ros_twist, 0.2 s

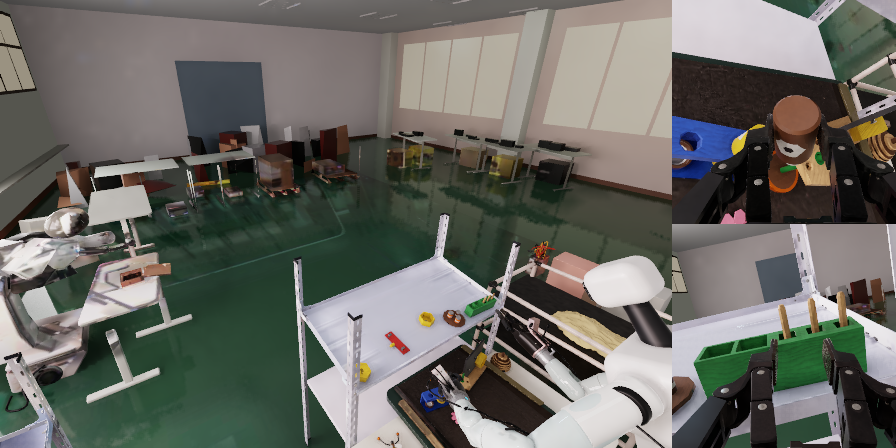R 601 -224 349, 97 -11 22, -6 -98 -21, 33. L 528 207 219, 70 -51 -49, -17 -79 59, 32. Camera -117 1122 1421, 79 -45 -42, -49 -87 0

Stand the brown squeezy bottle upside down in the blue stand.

right_twist: {linear: {x: 0.114, y: -0.146, z: 0.016}, angular: {x: -0.54, y: 0.26, z: -0.30}}
right_gripper: {position: 0.034}
left_twist: {linear: {x: 0.074, y: 0.120, z: -0.119}, angular: {x: 1.21, y: -0.74, z: -0.25}}
left_gripper: {position: 0.000}
